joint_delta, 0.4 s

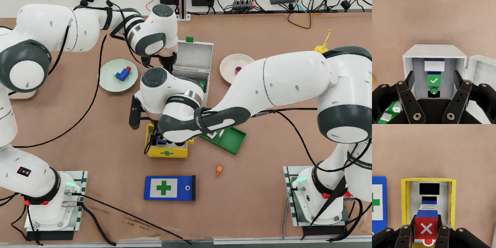R joints 75 22 -2 -106 0 130 -13, 183 94 164, 1 4 -100, 100 -6 0, 33. L joints -20 29 -28 -103 17 127 -138, 457 64 144, 0 0 -100, 99 -13 0, 74. Camera -231 7 1070, 44 -1 -90, -3 -100 0

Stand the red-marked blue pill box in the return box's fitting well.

R494505506509508497493467 L501499500498500501500500
